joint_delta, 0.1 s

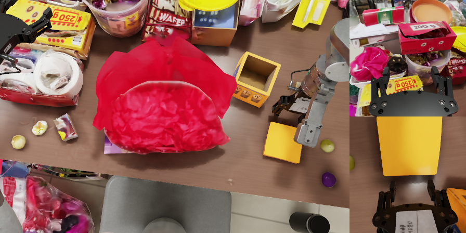R joints 81 47 -106 -77 -10 -53 67, 382 -276 31, -25 4 -97, 12 99 1, 55. L joints 4 13 -29 -125 -4 48 -46, 466 312 270, 92 -29 -25, -29 -96 1, 70. Camera 149 8 865, 23 0 -97, 12 -99 2

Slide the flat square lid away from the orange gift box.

R495501493496484509485499
